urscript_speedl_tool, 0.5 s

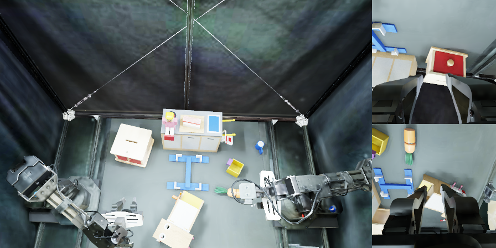R 262 954 174, -25 97 -1, 0 -1 -100, 19. L -195 1076 198, 9 70 70, -99 11 1, 31. Camera 1245, 2 90 44, 100 -2 0

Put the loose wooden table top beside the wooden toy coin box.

speedl(in_tool([0.000, -0.001, 0.000, 0.00, 0.00, 0.00]), a=5) # right
rq_move(179) # right
speedl(in_tool([0.023, -0.013, 0.008, 0.12, -0.31, 0.61]), a=5) # left
rq_move(139) # left
